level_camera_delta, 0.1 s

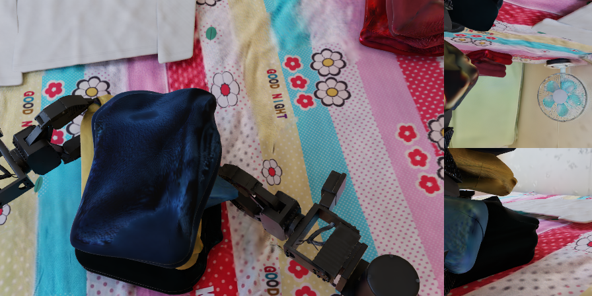R 3 739 293, -75 23 62, 18 97 -14, 56. L -233 676 408, 76 8 65, 6 -100 5, 81. Camera 819, 0 90 44, 100 0 0

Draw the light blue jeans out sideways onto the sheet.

R502497499502500501470 L499501500500500501468
